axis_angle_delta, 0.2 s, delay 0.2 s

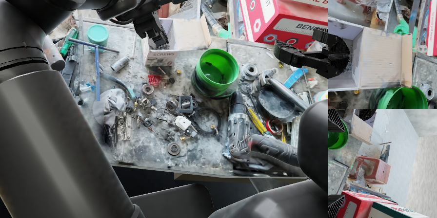R 371 -226 241, 81 11 -57, 15 -99 2, 105. L 525 7 53, 7 -51 -86, -100 -2 -7, 4. Camera 79 236 702, 33 -25 -91, -23 -96 18

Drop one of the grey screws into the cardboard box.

left position: 0.1 -0.2 0.2; rotation: -0.38 -0.85 0.36 0.8; gripper: 1.7
